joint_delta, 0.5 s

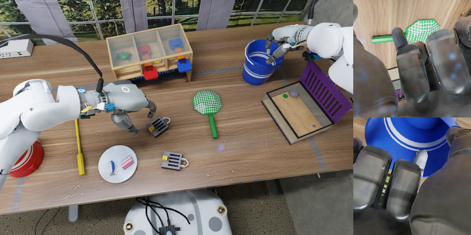R joints -22 -62 -33 -91 -24 -16 41, 656 -395 172, 0 0 -100, -94 35 0, 32, tips -57 -141 234, -54 -181 235, -23 -143 136, -2 -144 133, 17 -150 125. L joints 31 44 26 -108 27 -35 -52, 466 61 179, 0 0 -100, 76 -65 0, 44, tips -81 137 221, -82 191 222, -45 148 126, -24 151 123, -4 157 116. Camera 158 3 772, 46 -6 -89, -15 -99 -1

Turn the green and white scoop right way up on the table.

R503494506492503495507502t500500500i500500500 L500500500500500500500502i500500500
